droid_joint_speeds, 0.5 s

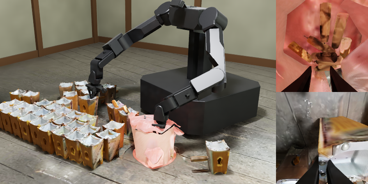R joints -51 31 68 -50 25 62 11, 509 -329 150, 17 -13 -98, 95 29 13, 11. L joints 31 -33 -56 62 24 -29 -57, 418 274 88, 10 9 -99, -87 -47 -13, 34. Camera 1383 1485 916, -53 -78 -34, -83 56 0

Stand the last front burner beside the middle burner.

[0.00, 0.00, -0.01, -0.01, 0.00, 0.00, 0.01, 1.00, 0.01, 0.00, -0.01, -0.01, 0.00, 0.00, 0.00, 0.65]
